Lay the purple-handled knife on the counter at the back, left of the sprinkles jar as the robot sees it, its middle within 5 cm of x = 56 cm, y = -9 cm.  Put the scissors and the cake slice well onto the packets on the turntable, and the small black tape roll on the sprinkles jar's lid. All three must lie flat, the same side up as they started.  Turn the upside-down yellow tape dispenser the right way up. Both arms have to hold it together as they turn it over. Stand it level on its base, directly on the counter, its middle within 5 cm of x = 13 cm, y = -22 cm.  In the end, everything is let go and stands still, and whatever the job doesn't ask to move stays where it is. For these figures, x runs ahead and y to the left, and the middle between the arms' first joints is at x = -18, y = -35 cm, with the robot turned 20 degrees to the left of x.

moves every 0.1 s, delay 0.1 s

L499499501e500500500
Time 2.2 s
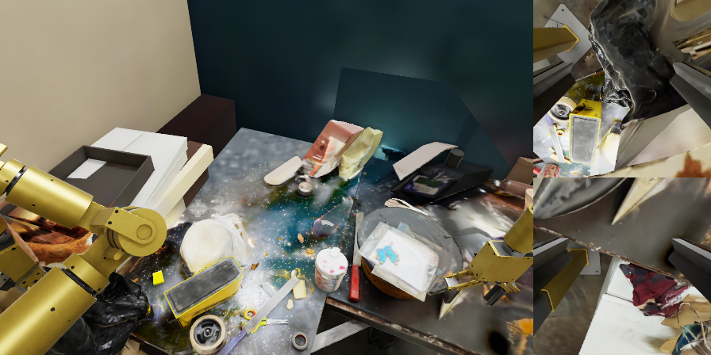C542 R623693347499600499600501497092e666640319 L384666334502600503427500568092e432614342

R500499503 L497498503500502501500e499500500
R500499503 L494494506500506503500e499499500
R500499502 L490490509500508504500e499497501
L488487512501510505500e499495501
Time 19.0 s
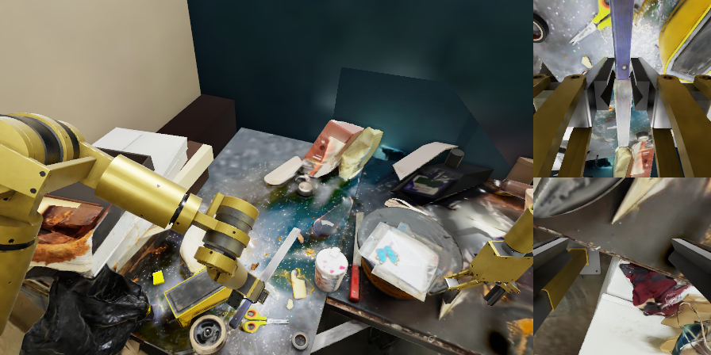C542 R623693347499600499600501497092e666640319 L490688353512592538415490552017e427560332

L503497514501499499490
L504497512
L503498511501500499490
L503498513
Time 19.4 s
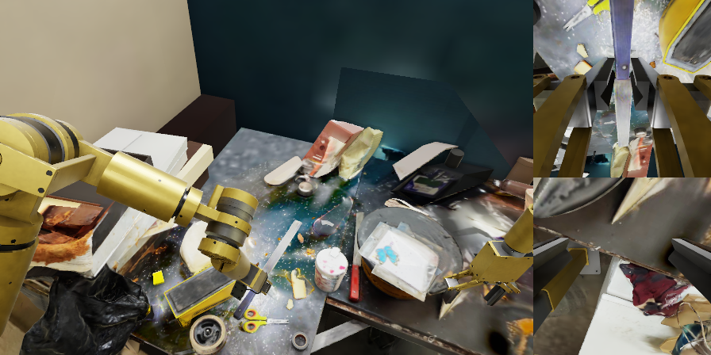C542 R623693347499600499600501497092e666640319 L492687359514591539414491551017e427560332

L503499513501499499490
L504499513
L504499513501499499490
L503499514
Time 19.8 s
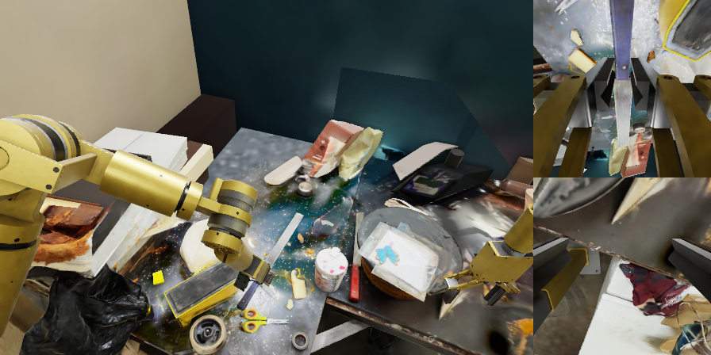C542 R623693347499600499600501497092e666640319 L494686365514590541414491550017e426561333

L503499513501499499490
L503499512
L503499512
L503499513501499499490
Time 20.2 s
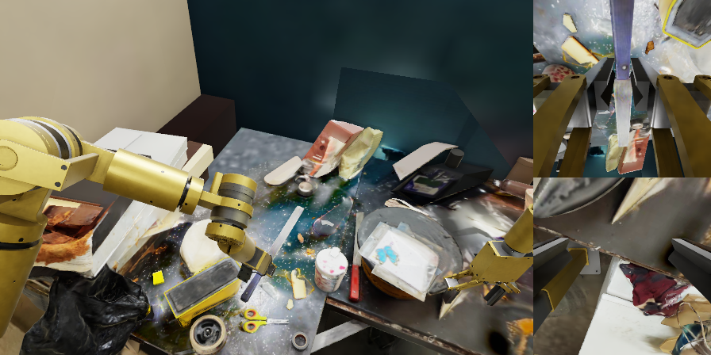C542 R623693347499600499600501497092e666640319 L496685371515589542413492549017e425563334

L503500513
L503500514501499499490
L503500514
L502500513500499499490e494508507
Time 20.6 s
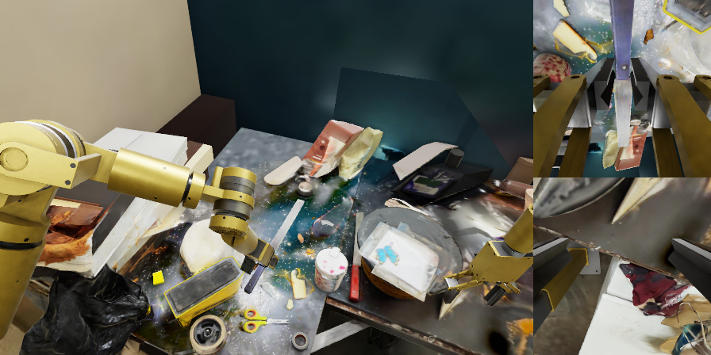C542 R623693347499600499600501497092e666640319 L497685376516589544413492548017e425565336

L502500513501499498490e494508507
L503500511
L502500511
L503501513500499499490
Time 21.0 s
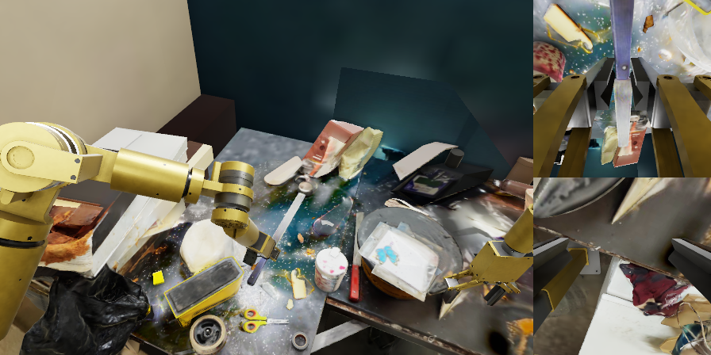C542 R623693347499600499600501497092e666640319 L498685382517588545412493547017e424568338

L502502514501499498490
L501502514
L501501514501499499490
L502501514
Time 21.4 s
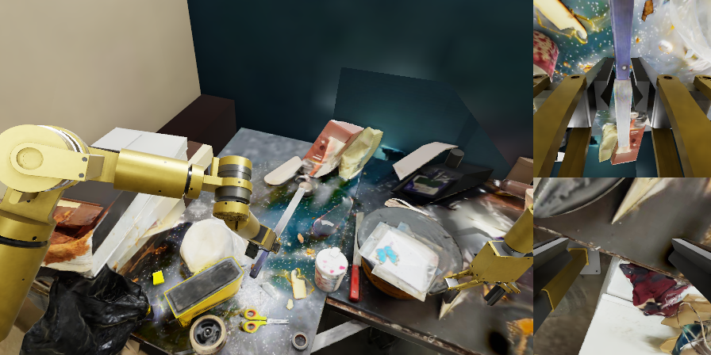C542 R623693347499600499600501497092e666640319 L499685388519587546411494546017e423570339

L502501513501499499490
L502501512
L501502512e497511506
L501503513501499499490e497512506
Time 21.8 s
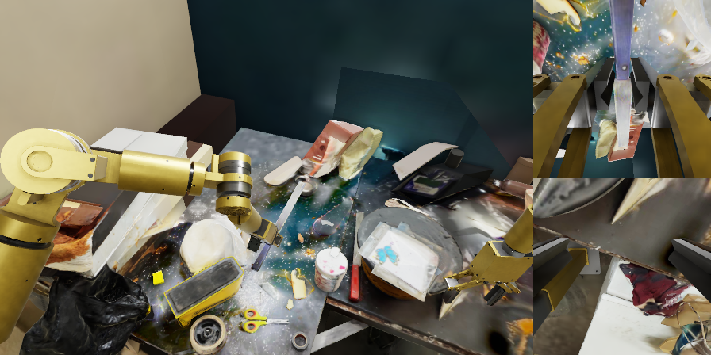C542 R623693347499600499600501497092e666640319 L500685394519586547411494545017e423573341

L502504512
L502503513500499499490
L502502513
L501503513501499499490
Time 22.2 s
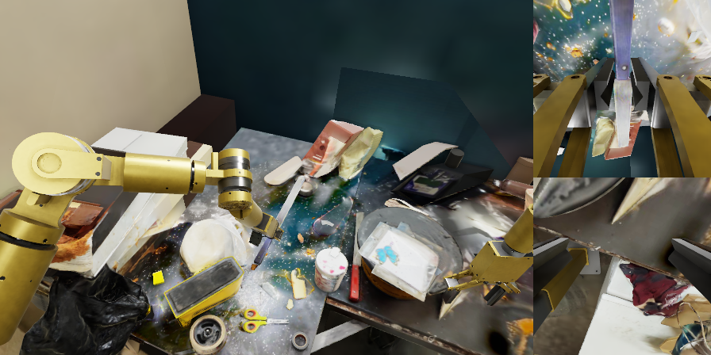C542 R623693347499600499600501497092e666640319 L501686398520585548411495544017e422577342

L501503514
L500503512501499499490
L500504512
L500505512500499499490
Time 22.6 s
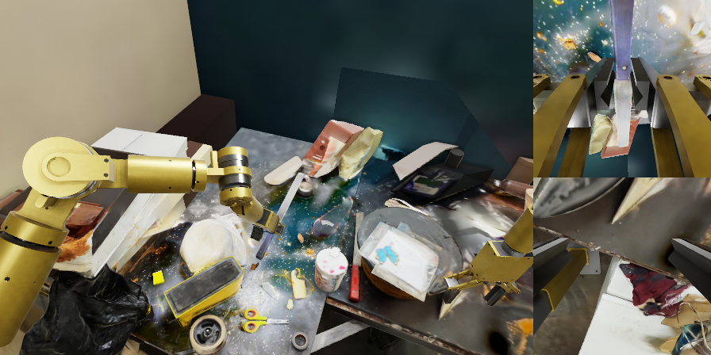C542 R623693347499600499600501497092e666640319 L502687405520584550410496543017e422580343

L500505513
L500505513501499499490
L500505513
L499506513501500499490e496514505
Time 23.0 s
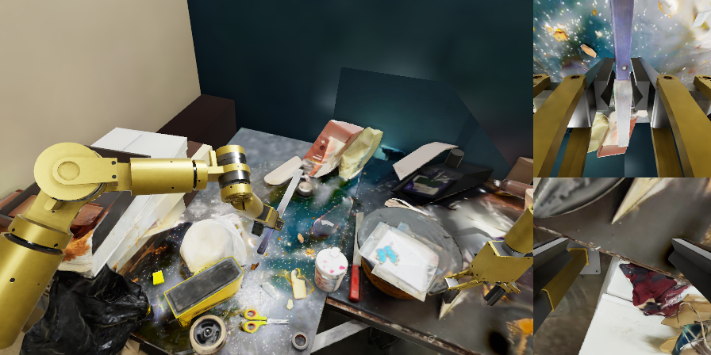C542 R623693347499600499600501497092e666640319 L502689410521583551409497542017e422584345

L500506513e495515505
L500505511500499499490
L499506510501498499490
L498508511
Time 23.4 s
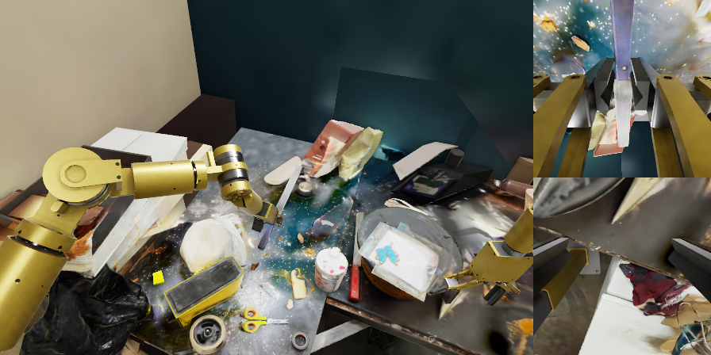C542 R623693347499600499600501497092e666640319 L502691416522582552409498541017e422589346

L498509511500500499490
L498509511501499498490
L498508511
L498508511
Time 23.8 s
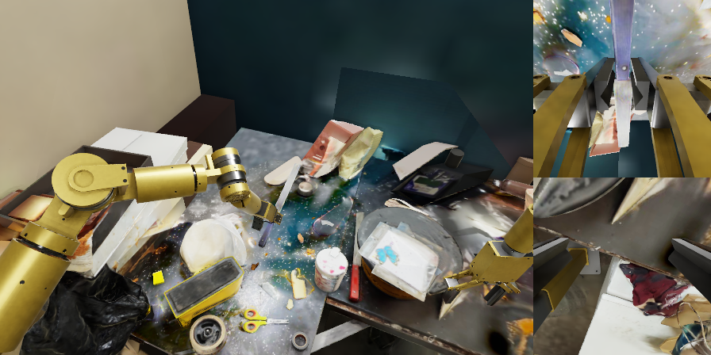C542 R623693347499600499600501497092e666640319 L502694421523581554409499540017e421593347

L498508511501499499490
L498508510
L497509509e497515502
L497511509
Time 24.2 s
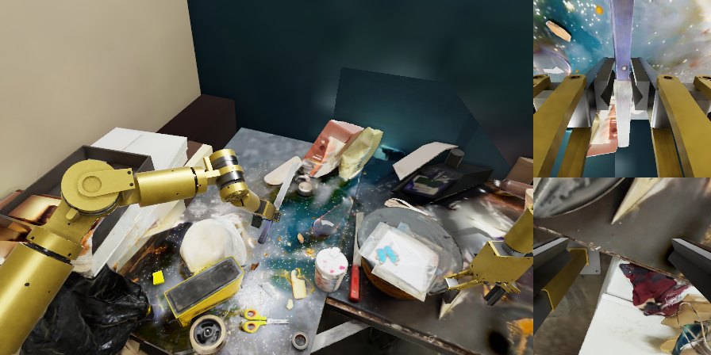C542 R623693347499600499600501497092e666640319 L501697426523580555408499540017e421598347

L497512508
L497511508500499499490
L497510508
L496512507
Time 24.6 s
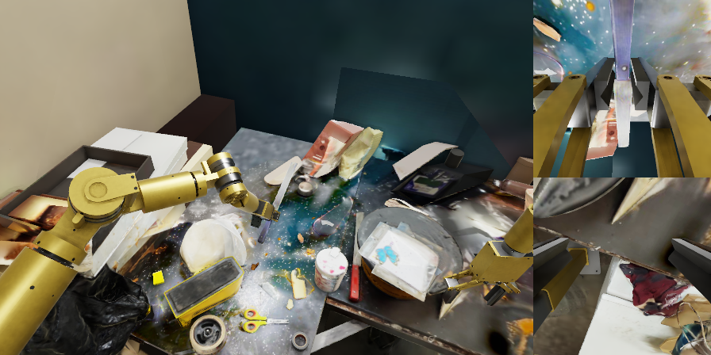C542 R623693347499600499600501497092e666640319 L500701429524580555408500539017e421604347

L495512507
L495512506
L497513503
L499514500
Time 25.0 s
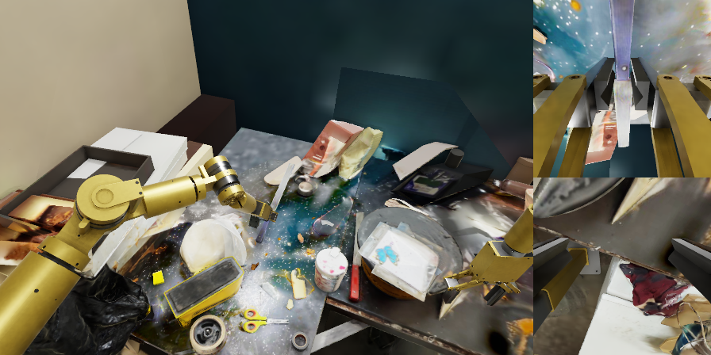C542 R623693347499600499600501497092e666640319 L499706432524580555408500539017e421609347

L500514499
L500514500
L500514499
L500515499
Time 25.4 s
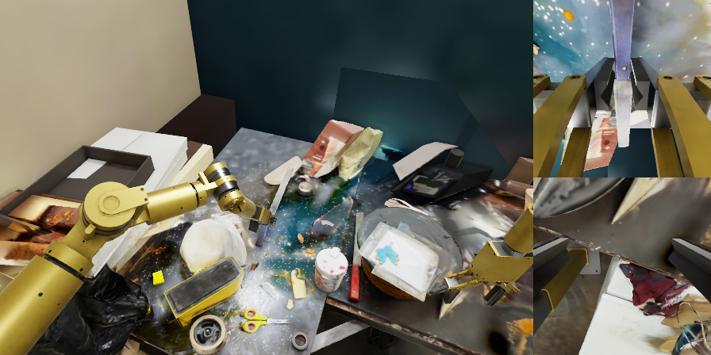C542 R623693347499600499600501497092e666640319 L499711432524580555408500539017e422613347

L500512499
L500510498
L500507499
L499505499
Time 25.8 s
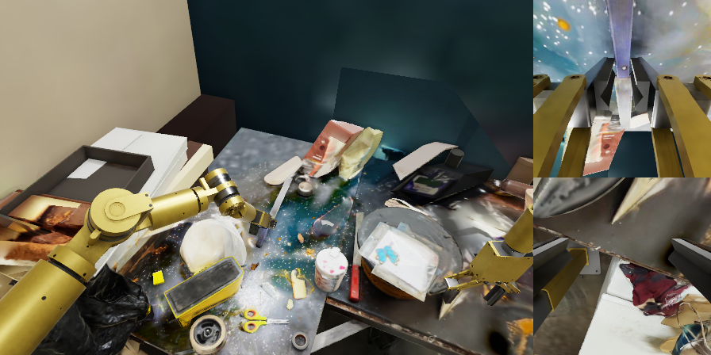C542 R623693347499600499600501497092e666640319 L498715432524580555408500539017e423616346

L499503499
L500502500
L500502500500500500526
L500501499500500500526
